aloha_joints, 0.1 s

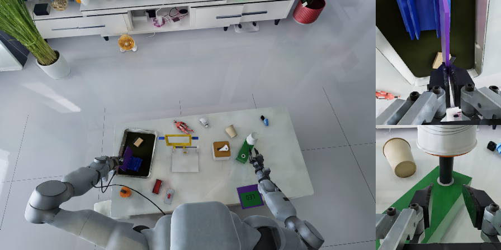R joints -75 40 5 75 53 21 4, 488 -441 89, 92 0 -38, 0 -100 0, 36. L joints -54 -28 141 -93 79 -4 -3, 468 432 163, 47 -17 -87, 33 94 0, 3. Camera 69 29 1474, 42 -2 -91, -7 -100 -1
[-0.940, -0.492, 2.459, -1.620, 1.379, -0.065, -0.053, 0.03, -1.314, 0.704, 0.094, 1.317, 0.921, 0.372, 0.063, 0.36]

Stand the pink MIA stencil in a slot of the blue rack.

[-0.872, -0.511, 2.431, -1.592, 1.368, -0.034, -0.053, 0.00, -1.314, 0.704, 0.094, 1.317, 0.921, 0.372, 0.063, 0.36]
